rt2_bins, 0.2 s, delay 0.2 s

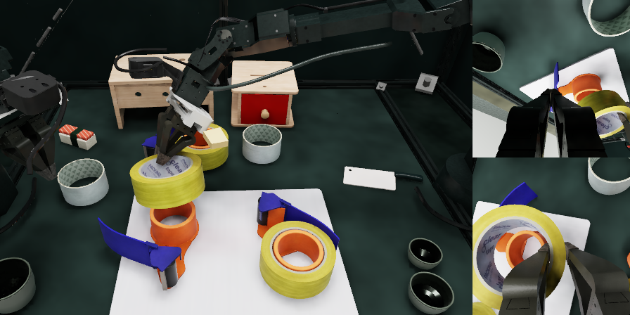R -9 115 116, -40 54 -74, 92 29 -28, 17. L -79 267 144, -24 -37 -90, 84 -54 0, 0. Camera -502 23 510, 77 -5 -63, -5 -100 2

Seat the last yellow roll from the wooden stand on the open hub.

0 129 129 123 128 128 128 255 128 128 128 128 128 128 255
